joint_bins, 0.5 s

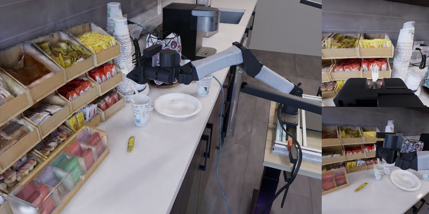R joints 35 148 130 19 43 0, 637 302 216, 99 -14 2, -14 -99 -2, 7. Camera 119 1219 681, 33 -80 -50, -92 -38 0

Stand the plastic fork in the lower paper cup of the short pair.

130 122 78 171 126 128 0
